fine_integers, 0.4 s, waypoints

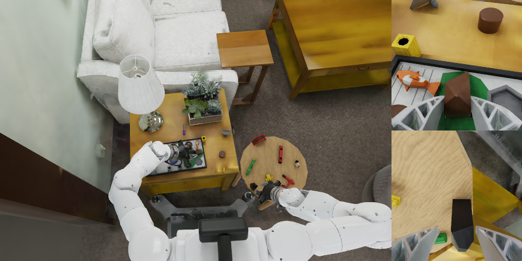R 271 -279 65, 40 29 -87, -60 80 -1, 44. L 492 39 31, 18 -68 -71, -97 -26 0, 24. Camera 17 59 1433, 40 -2 -92, -7 -100 -1
27110,-27936,6518,-8450,25060,2025,4421,49216,3889,3095,20092,-15472,8334,2361

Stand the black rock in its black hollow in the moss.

28019,-26624,3848,-8563,24900,2216,4412,49011,4509,3881,20164,-15498,8236,3861
